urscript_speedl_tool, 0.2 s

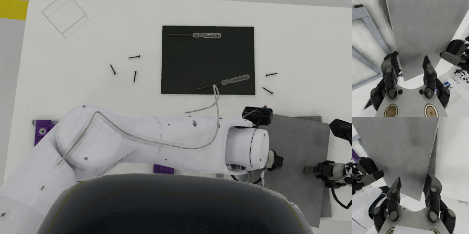R 353 1001 38, -40 92 6, 90 40 -17, 61. L 228 1002 65, 40 91 -7, 90 -41 -15, 61. Camera 1062, 0 98 18, 100 0 0

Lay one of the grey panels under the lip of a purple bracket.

speedl(in_tool([-0.020, -0.215, 0.012, -0.02, -0.02, -0.08]), a=5) # right
rq_move(128) # right
speedl(in_tool([-0.024, -0.144, -0.160, 0.00, 0.03, -0.04]), a=5) # left
rq_move(128) # left
